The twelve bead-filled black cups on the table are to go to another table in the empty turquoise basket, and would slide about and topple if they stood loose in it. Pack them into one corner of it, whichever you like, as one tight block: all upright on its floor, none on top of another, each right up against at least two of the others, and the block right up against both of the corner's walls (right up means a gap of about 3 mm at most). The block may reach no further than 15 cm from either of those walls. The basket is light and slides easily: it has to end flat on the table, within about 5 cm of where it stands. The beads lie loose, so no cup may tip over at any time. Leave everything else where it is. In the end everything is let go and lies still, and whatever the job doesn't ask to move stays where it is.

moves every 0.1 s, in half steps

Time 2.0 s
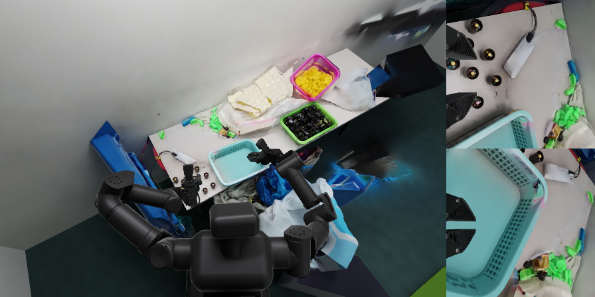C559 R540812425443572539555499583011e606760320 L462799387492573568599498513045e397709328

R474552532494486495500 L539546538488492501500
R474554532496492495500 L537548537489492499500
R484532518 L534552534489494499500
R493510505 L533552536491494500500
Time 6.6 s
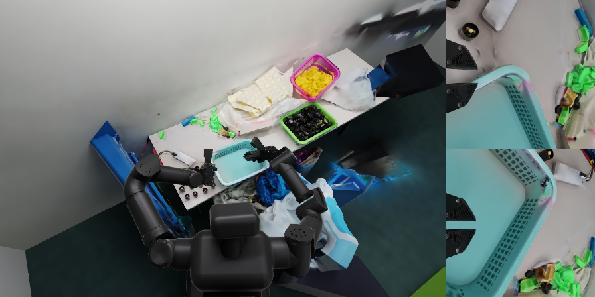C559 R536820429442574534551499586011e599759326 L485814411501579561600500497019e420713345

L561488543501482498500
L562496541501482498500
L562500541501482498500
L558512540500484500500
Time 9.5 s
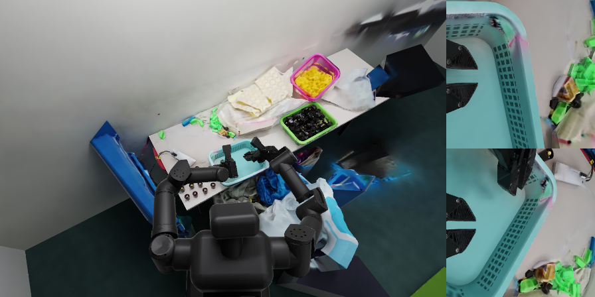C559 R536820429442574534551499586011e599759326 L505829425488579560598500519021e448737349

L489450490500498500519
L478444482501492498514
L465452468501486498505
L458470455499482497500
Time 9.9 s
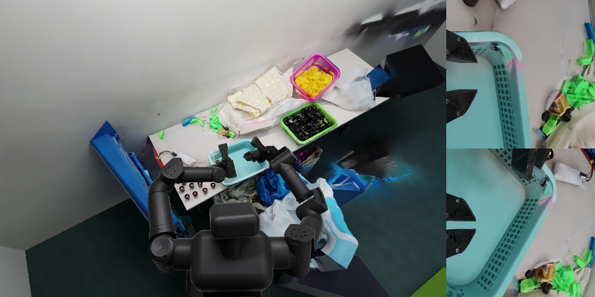C559 R536820429442574534551499586011e599759326 L499819420483579559596500527037e440734349

L456478454499480497500e457504491
L454488451500478500500
L453496448498476499500
L454502446498474499500
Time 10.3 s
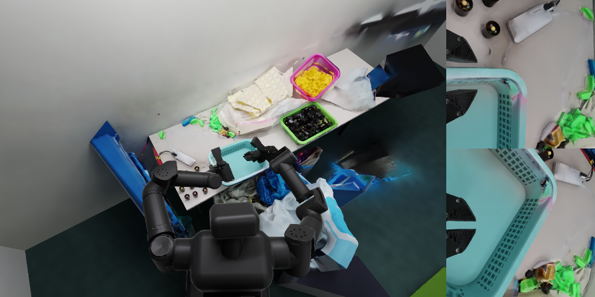C559 R536820429442574534551499586011e599759326 L488816411473578556590500544037e433734347

L450504449500472500500
L451508447498474499500e493488501
L449510446498474499500e495480504
L448508453501476503500
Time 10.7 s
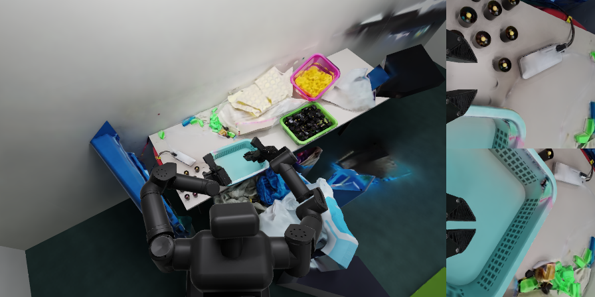C559 R536820429442574534551499586011e599759326 L478817401463579549579499562037e431734347

L451516452499478502500
L471514469498488499500
L477520475498490499500e510486507
L476524476500490500500e518484509
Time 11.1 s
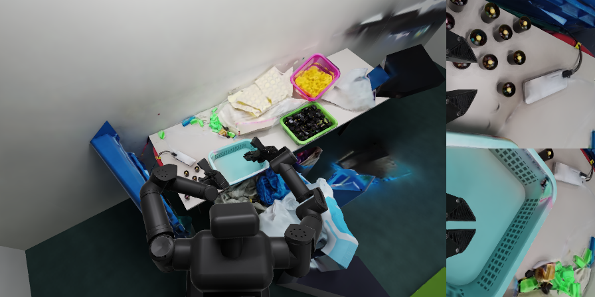C559 R536820429442574534551499586011e599759326 L471821394458579544571499570037e431734347

L474522477501492503500
L485514485
L494518490
L495520493499498502500e522490509
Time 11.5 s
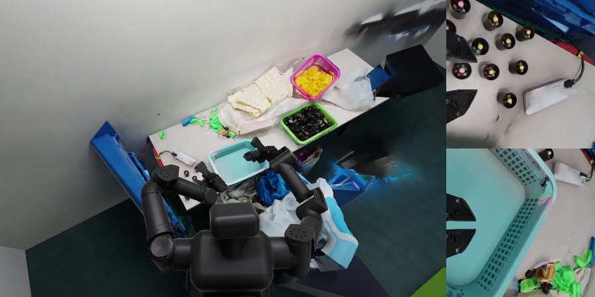C559 R536820429442574534551499586011e599759326 L468824392456579542569499573037e432734347

L495524493e528486512
L498512499
L495512497
L496512498
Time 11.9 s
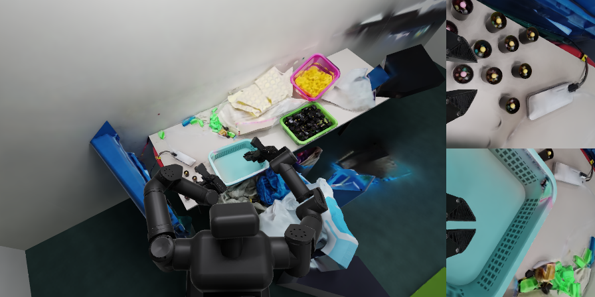C559 R536820429442574534551499586011e599759326 L467827391455579542568500573037e435733348

L497514496500498500500e517492507
L497514496e521490507
L500506500
L498504499
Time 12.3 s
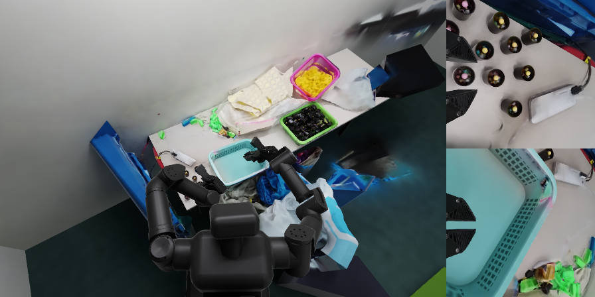C559 R536820429442574534551499586011e599759326 L467829391455579542567499574037e437733349

hold
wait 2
L500522500
L501544503
L499550497
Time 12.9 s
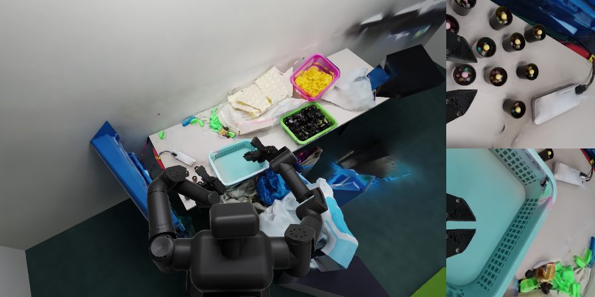C559 R536820429442574534551499586011e599759326 L466834391455579542568499574037e438736348

L499544497
L501534498
L501526498
L503514499498500499482
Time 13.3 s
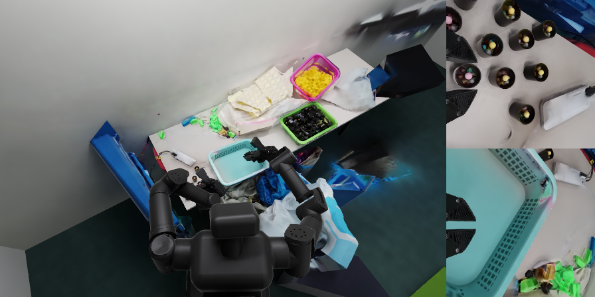C559 R536820429442574534551499586011e599759326 L466841391455579542568500574035e440740347

L503504499498500499482
L503500499500500500486
L500500500500500500492
L500500500500500500492
L500500500500500500492
L500474500
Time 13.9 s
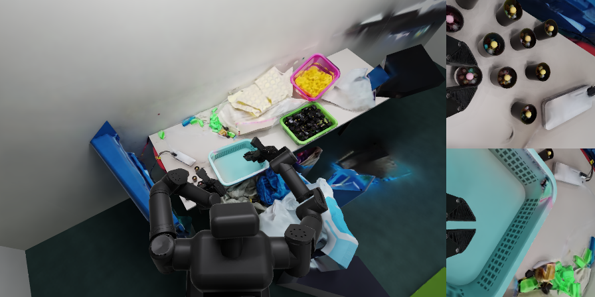C559 R536820429442574534551499586011e599759326 L467840391455579541568500574027e440740347

L500448500
L504420509
L509408514502504501490
L523412525503510499490
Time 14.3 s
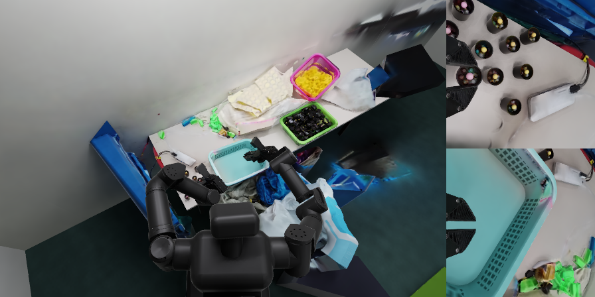C559 R536820429442574534551499586011e599759326 L468826392455579542569501573027e438730349

L532422535503516499490
L538440540501516498490e509438509
L541454542501516498490e516446508
L549464548503520499490
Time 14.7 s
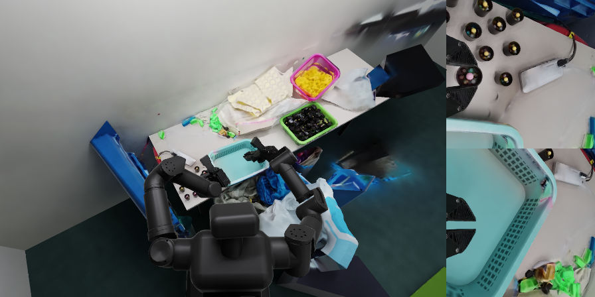C559 R536820429442574534551499586011e599759326 L474816398460579546576500565027e439720351

L549476548502520501490
L551486549502522501490
L553490550500522500490
L548494550500520500490
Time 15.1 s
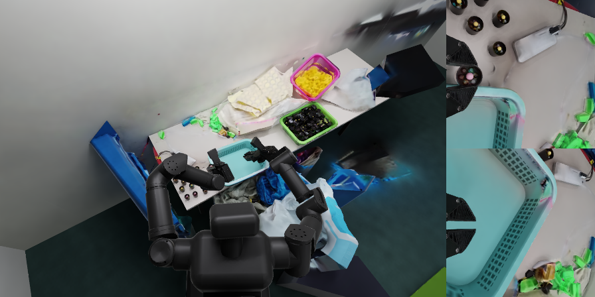C559 R536820429442574534551499586011e599759326 L486814408469579552586501551027e442717352

L552494552503520499490
L551502549503520499490e513518500
L552506547500520500490e512526499
L548520543498518499490
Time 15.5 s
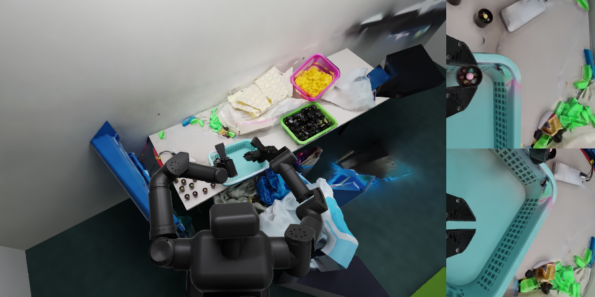C559 R536820429442574534551499586011e599759326 L495814417476579557592501539027e445719352

L548524543501518498490
L528518524500510500490
L518524518500506500490e509536496
L518532518500508500490e507544495
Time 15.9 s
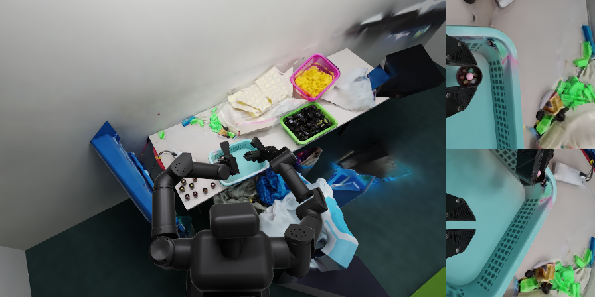C559 R536820429442574534551499586011e599759326 L502819424482579559596500529027e450724352

L516538513
L511520508500504500490
L510516503
L504520505e499532493
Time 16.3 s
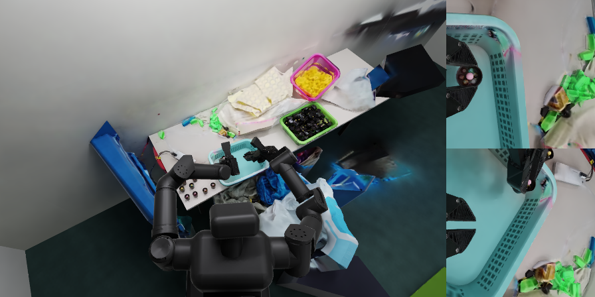C559 R536820429442574534551499586011e599759326 L504823426484579560596500527027e451729351

L504524500e497538492
L501522498
L500514500
L503512504
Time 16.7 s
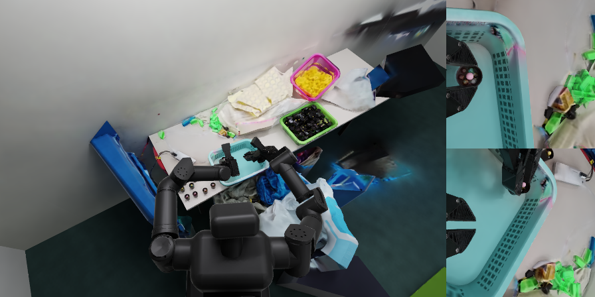C559 R536820429442574534551499586011e599759326 L504827426483579559596500527027e451734350

L506512501
L504512500e497526492
L502510501e493528492
L499510497
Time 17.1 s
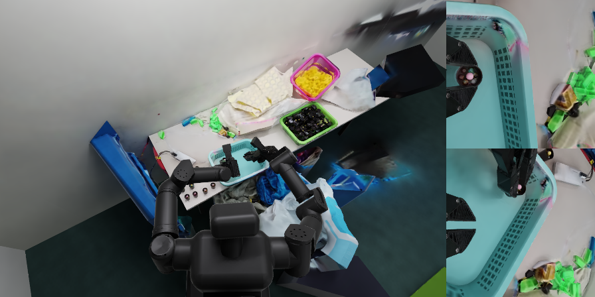C559 R536820429442574534551499586011e599759326 L505829426484579559596500527027e452738349

hold
hold
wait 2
L499518502
L497538501
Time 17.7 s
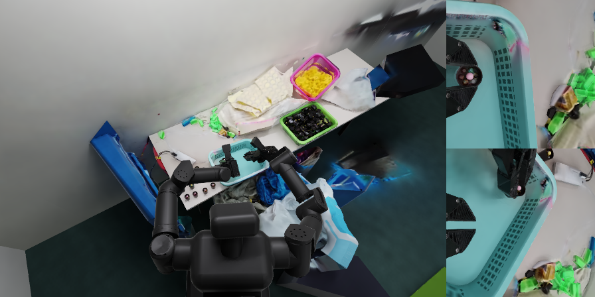C559 R536820429442574534551499586011e599759326 L505831427484579559596500527027e452740348

L499544497
L500540496
L501530498e505532487
L504524497e502530488
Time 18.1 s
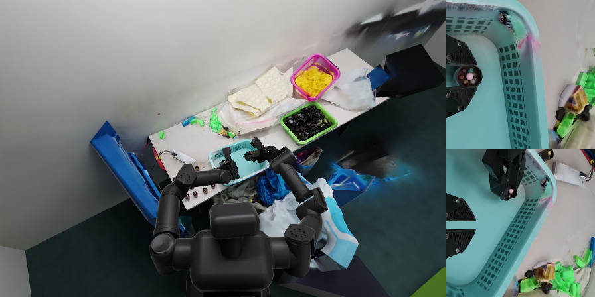C559 R536820429442574534551499586011e599759326 L505838427483578560596500526027e454745346

L500516496499500497514
L501506498500500500512
L501498498500500500509
L505494496
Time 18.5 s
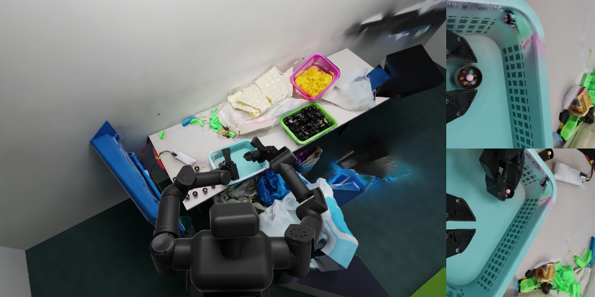C559 R536820429442574534551499586011e599759326 L505839426484579559596500527037e454746346

L505470491
L504446493e468486506
L504428497e462480507
L505426496
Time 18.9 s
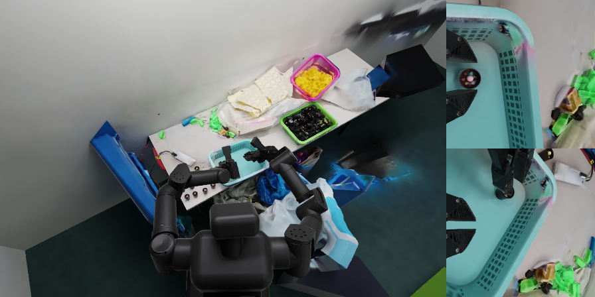C559 R536820429442574534551499586011e599759326 L504829424483579559596500527037e448743347

L505436498
L494448486
L481456467503502499500
L471466456
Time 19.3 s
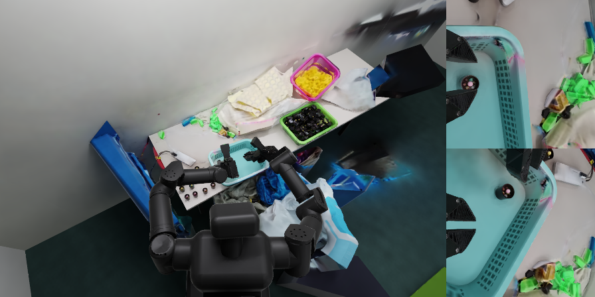C559 R536820429442574534551499586011e599759326 L502819420484578560596500527037e440739347

L469476448503504499500
R486516493 L464488443
R470532484 L463494442502504501500
R458546473 L465498441
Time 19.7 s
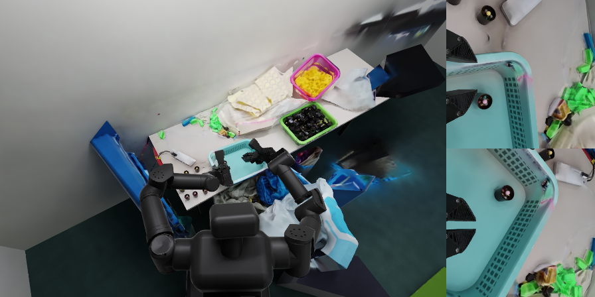C559 R533823428443574535551499586011e597761326 L495816409485577562597499525037e429737345

R452550470 L464502440502504501500
R452550470 L464504440e457484487
R452550470 L460506438500504500500e459482488
R452550475 L463502442502506501500
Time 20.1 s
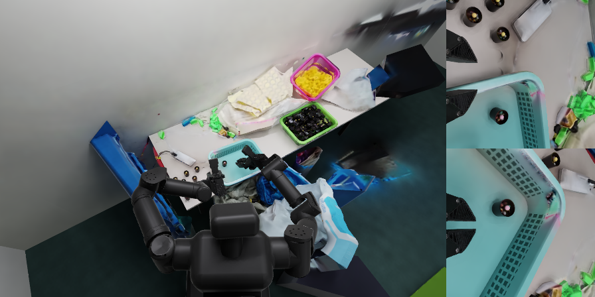C559 R524832423443574535551499586011e592766324 L487816398486576564597499522037e420736342

R451552477 L460506443
R449548489 L464514440501502503500
R446544499 L462520439
R467526503 L478516459e486494493
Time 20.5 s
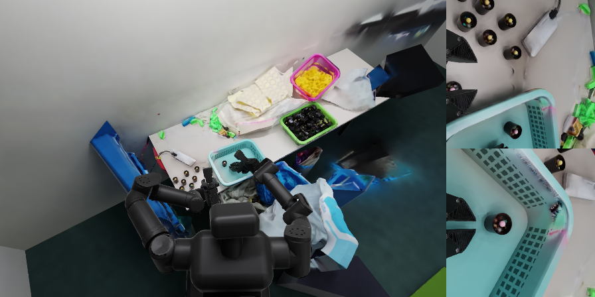C559 R515840422442574534551500586011e585769324 L481817389486574566598500521037e413737338

R487506502 L482520470500502500500e493494496
R503500504 L484520474
L479530467
L489520478
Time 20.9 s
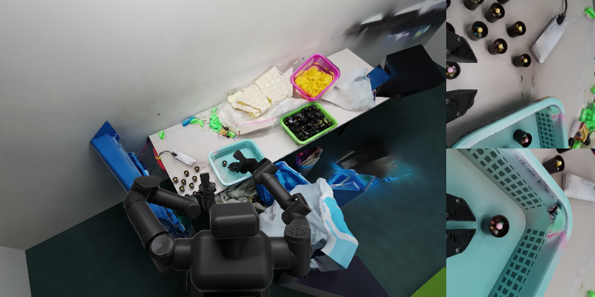C559 R513841422442574534551500586011e584769324 L477822383487574566598500520037e412737336

L495518488
L497520494
L495522493e510500507
L497518492e511496508
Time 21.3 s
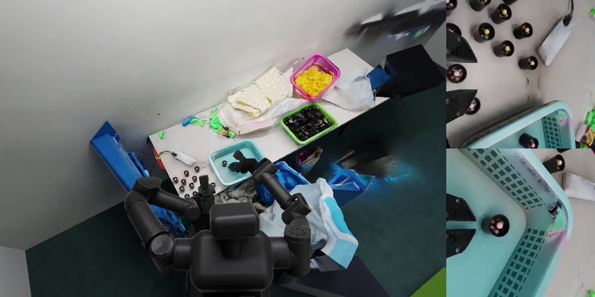C559 R513841422442574534551500586011e584769324 L476826381487574566598499521037e412739336

L500514496
L499514497
L500514496
L498514495
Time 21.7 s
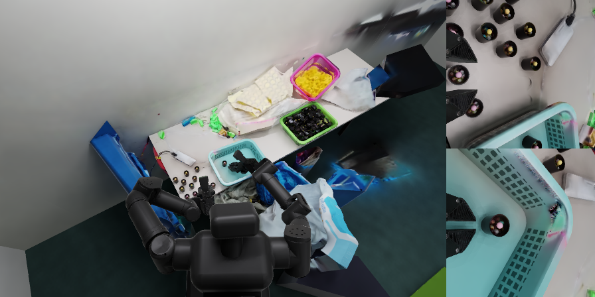C559 R513841422442574534551500586011e584769324 L475828381487574566598500521037e413739337

L500510496
L502506496e508494506
Re507494504 L504502497e507492508
Re507494504
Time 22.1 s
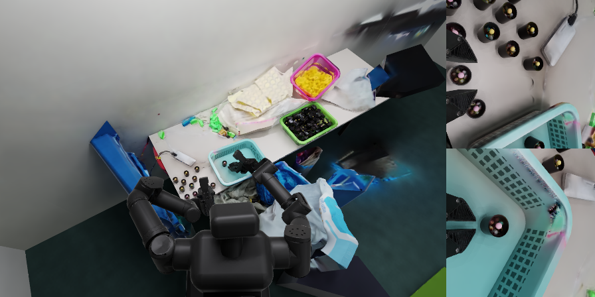C559 R513841422442574534551500586011e584769325 L475829381487574566598500520037e414739337

hold
hold
hold
hold
hold
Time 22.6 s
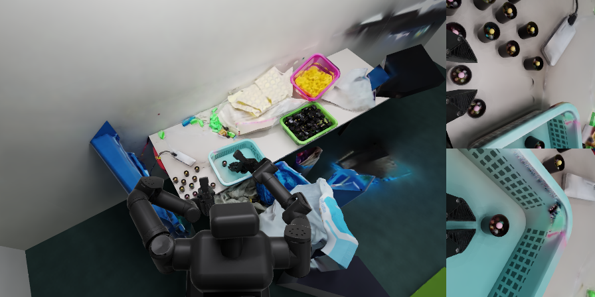C559 R513841422442574534551500586011e584768325 L475829380487574566598500520037e414739337

hold
hold
hold
R493500501 L500518500
R485500503499502502500 L498534499
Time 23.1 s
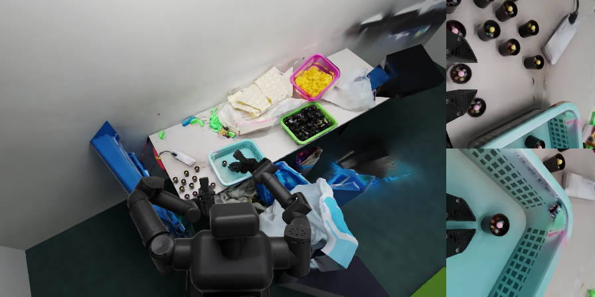C559 R513841422443574535551500586011e584768325 L476831381487574566598499520037e415740337

R478500507 L496542498
R477500510 L496540498
R473498513 L498534499
R467498512 L498528499
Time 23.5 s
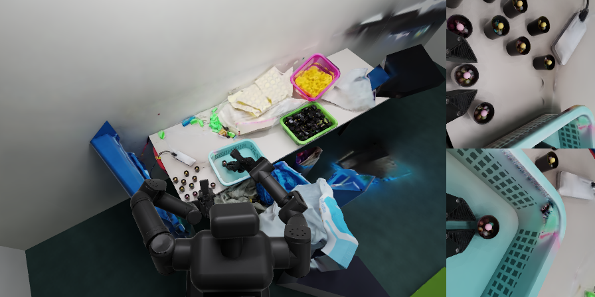C559 R508842424442574534552501586011e579768327 L475838381487574566598499520037e417744337

R464498513 L500522500
R466498514 L498518499
R468498513 L498512499500502500482e510498507
R468498513e475482521 L498506499500502500482e509494509
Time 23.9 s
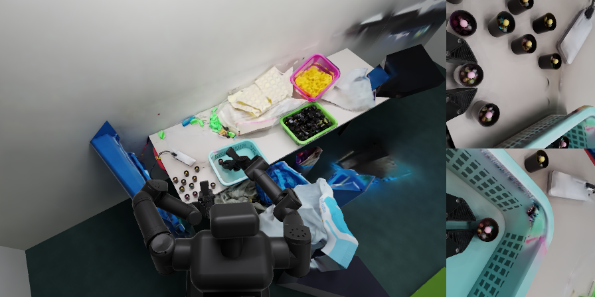C559 R502842426442574535552501586011e574766330 L475841380488574566598499520030e418745337

R472498510e478482520 L497500501501500503486
R477498509 L500500500499500502492
R487498504 L500500500500500500492
R493498501 L499498502500500500492
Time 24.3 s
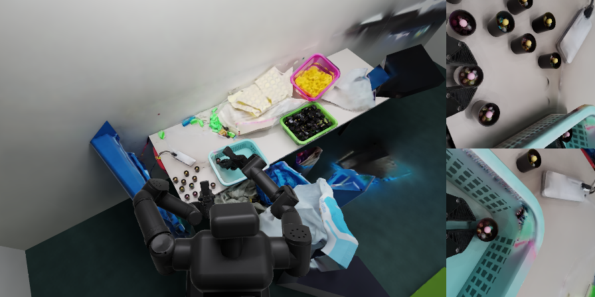C559 R498841428442574535552500586011e571764332 L476841380487574566598500519027e419744338

L497474501
L498450499
L502432505
Re505490507 L506426510
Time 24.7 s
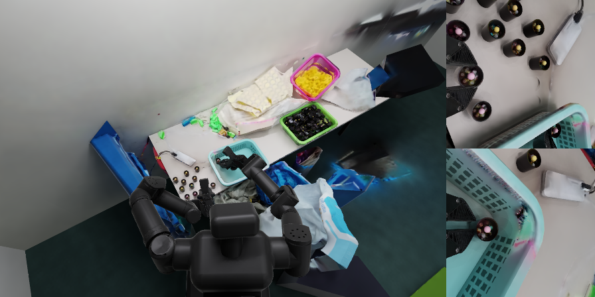C559 R498841428442574534552501586011e571764333 L475831380487575565598500519027e416739339

Re506488510 L505436512
R505502503 L510438519
L514438525500502500490e502444517
L516448526e507450517
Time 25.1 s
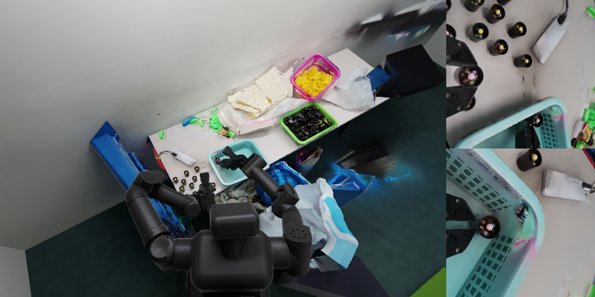C559 R498841428442574535552500586011e571763333 L477820384487575565598500519027e415730341

L518460530503504499490
L519472528
L522472532503504499490
L514484521
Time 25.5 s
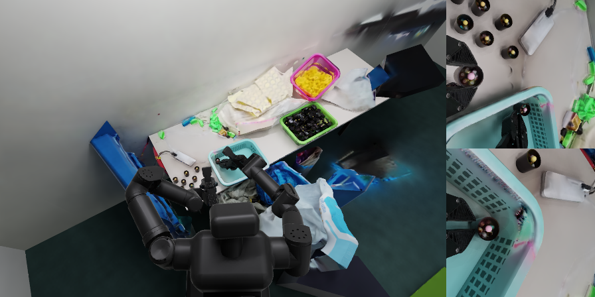C559 R498841428442574534551500586011e571763334 L480814389489574566599500517027e417725343

L510492519e519478512
Re507490508 L513496518e522478514
Re507488508 L512492520
R504500502 L508496515
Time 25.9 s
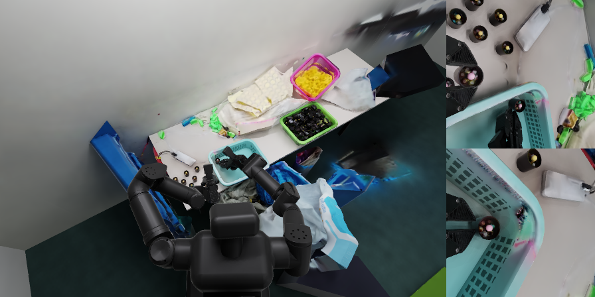C559 R498841428442574535551500586011e572761335 L482814392489574566599500517027e420722344

L509496514
L509496514
L509496514e514484507
L510496512e514482507
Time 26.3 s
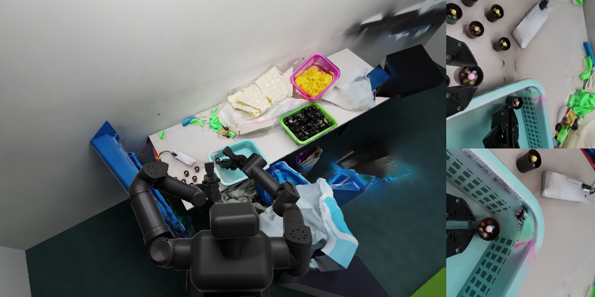C559 R498842428442574534551500586011e572761335 L484813394489574566599499517027e421721345

L506494510
L502498505
hold
hold
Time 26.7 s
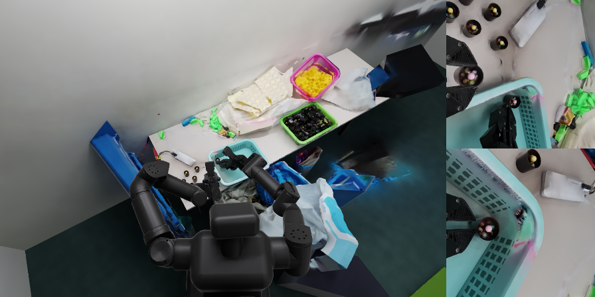C559 R498841428442574534551500586011e572761335 L484813395489574566599500517027e422720346

hold
R495500502
R487500502
R483500502
R485500503
